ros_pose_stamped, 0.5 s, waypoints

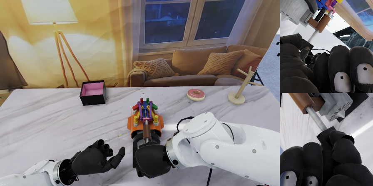R 319 -32 178, 50 0 -87, 4 -100 2, 10, tips -49 -119 188, -39 -136 194, -50 -116 104, -25 -109 113, -14 -106 108. L 334 69 186, 44 -80 -40, 2 -44 90, 46, tips -30 109 212, -15 158 215, -23 116 122, -2 109 119, 11 106 111. Camera 88 -19 703, 71 2 -70, 1 -100 -2
right_pose: {position: {x: 0.3191, y: -0.0325, z: 0.1776}, orientation: {x: 0.966, y: 0.021, z: 0.256, w: 0.004}}
right_gripper: {position: 0.0103}
right_thumb: {thumb_x: -0.0490, thumb_y: -0.1189, thumb_z: 0.1877}
right_index: {index_x: -0.0389, index_y: -0.1364, index_z: 0.1937}
right_middle: {middle_x: -0.0498, middle_y: -0.1158, middle_z: 0.1037}
right_ring: {ring_x: -0.0254, ring_y: -0.1086, ring_z: 0.1129}
right_little: {little_x: -0.0140, little_y: -0.1064, little_z: 0.1075}
left_pose: {position: {x: 0.3335, y: 0.0694, z: 0.1860}, orientation: {x: 0.827, y: 0.128, z: 0.187, w: 0.515}}
left_gripper: {position: 0.0465}
left_thumb: {thumb_x: -0.0295, thumb_y: 0.1090, thumb_z: 0.2117}
left_index: {index_x: -0.0154, index_y: 0.1583, index_z: 0.2146}
left_middle: {middle_x: -0.0233, middle_y: 0.1162, middle_z: 0.1216}
left_ring: {ring_x: -0.0024, ring_y: 0.1093, ring_z: 0.1191}
left_little: {little_x: 0.0112, little_y: 0.1059, little_z: 0.1112}

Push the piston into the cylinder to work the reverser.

right_pose: {position: {x: 0.3255, y: -0.0350, z: 0.1778}, orientation: {x: 0.964, y: 0.014, z: 0.264, w: 0.008}}
right_gripper: {position: 0.0000}
right_thumb: {thumb_x: -0.0493, thumb_y: -0.1187, thumb_z: 0.1879}
right_index: {index_x: -0.0391, index_y: -0.1369, index_z: 0.1940}
right_ring: {ring_x: -0.0254, ring_y: -0.1087, ring_z: 0.1128}
left_pose: {position: {x: 0.3336, y: 0.0696, z: 0.1861}, orientation: {x: 0.827, y: 0.128, z: 0.186, w: 0.515}}
left_gripper: {position: 0.0488}
left_thumb: {thumb_x: -0.0291, thumb_y: 0.1092, thumb_z: 0.2116}
left_index: {index_x: -0.0152, index_y: 0.1579, index_z: 0.2144}
